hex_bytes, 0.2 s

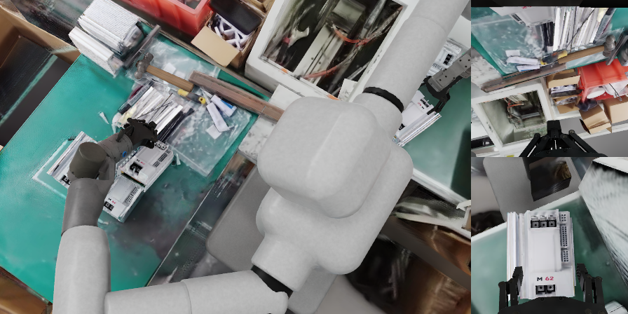R 552 1250 462, -45 83 -34, -60 1 80, 71. L -207 1069 331, 35 75 56, -77 -11 63, 0. Camera 1414, 0 97 23, 100 0 0

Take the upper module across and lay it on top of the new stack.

8008008008008008000008497F68167FA87D7DC6F0
